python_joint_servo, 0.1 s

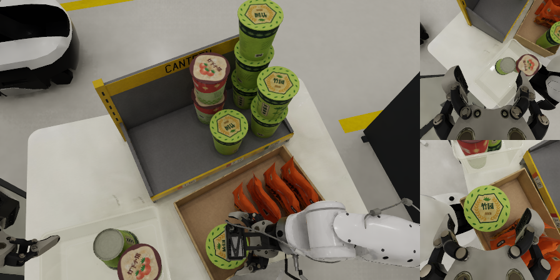R joints -62 -38 34 -133 -40 -8 53, 279 -19 149, 18 68 -71, 97 -25 0, 125. L joints 117 -12 -128 -109 -2 -36 -61, 409 356 298, 47 -53 -70, -75 -66 0, 103. Camera 196 63 897, 44 -13 -89, -28 -96 0
right.servo_j([-1.090, -0.660, 0.599, -2.326, -0.691, -0.144, 0.929])
right.gripper.move(0.125)
left.servo_j([2.042, -0.217, -2.239, -1.899, -0.030, -0.630, -1.069])
left.gripper.move(0.103)

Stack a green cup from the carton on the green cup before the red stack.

right.servo_j([-1.099, -0.702, 0.567, -2.284, -0.733, -0.142, 0.915])
right.gripper.move(0.126)
